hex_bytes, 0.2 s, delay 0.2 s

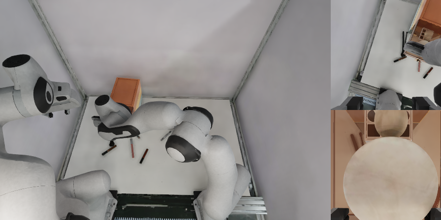R -274 981 526, 0 100 0, 100 0 -9, 78. L -418 650 419, -3 100 2, 96 3 28, 51. Camera 1181, 2 83 56, 100 -2 0

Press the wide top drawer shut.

7FB7FD68B7FE8047DA0028028027F57F38027F756D
